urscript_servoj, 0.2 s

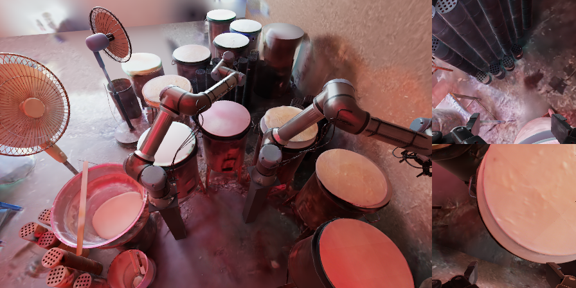R joints -30 -62 72 -100 -90 -40, -229 -964 962, 0 0 -100, 99 17 0, 87. L joints 42 -36 40 -110 -75 -190, 750 -235 916, 36 -2 -93, -55 -81 -20, 88. Camera -548 115 1823, 62 -14 -77, -22 -98 0
servoj([-0.5197, -1.0787, 1.2542, -1.7438, -1.5778, -0.6925]) # right
rq_move(2) # right
servoj([0.7270, -0.6227, 0.6955, -1.9127, -1.3042, -3.3171]) # left
rq_move(0) # left

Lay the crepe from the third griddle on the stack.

rq_move(1) # right
servoj([0.6007, -0.6144, 0.6700, -1.8095, -1.3813, -3.5694]) # left
